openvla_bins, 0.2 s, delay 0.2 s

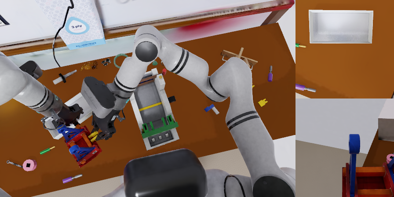R -148 103 681, -46 69 56, -60 -71 38, 20. L -222 71 702, 14 37 92, 79 -60 13, 0. Camera 975, 0 -25 -97

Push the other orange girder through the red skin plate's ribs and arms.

128 128 128 128 128 128 0 131 131 127 128 128 128 0
